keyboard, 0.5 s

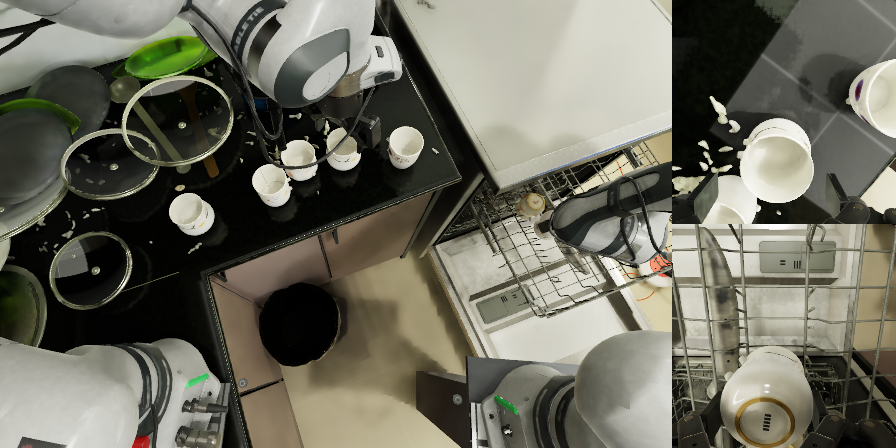R 541 974 331, -5 99 13, -94 0 -35, 73. L -16 635 391, -1 100 -1, 83 1 -56, 89. Camera 718, -4 94 33, 100 4 0

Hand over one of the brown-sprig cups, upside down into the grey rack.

R> f17 x41 L> a1 f19 s1
